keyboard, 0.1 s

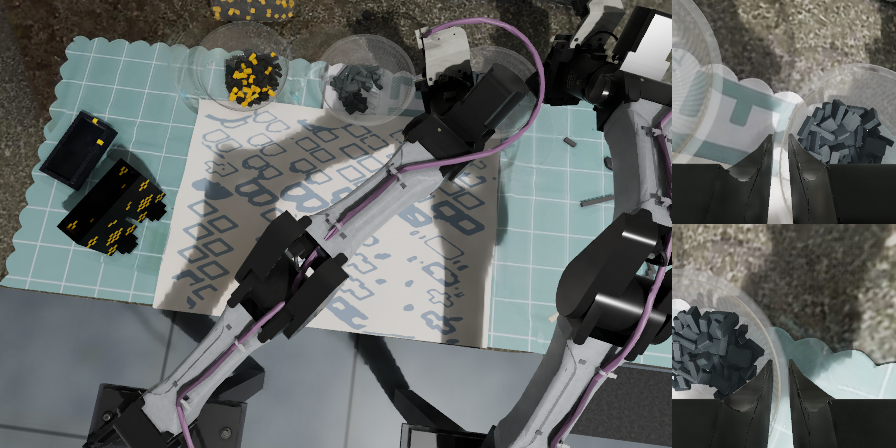R 330 712 413, -26 67 70, 97 21 15, 11. L 177 707 392, 0 49 87, 95 -27 15, 11. Camera 771, 0 97 23, 100 0 0

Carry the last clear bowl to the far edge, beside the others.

R> x11 L> x11
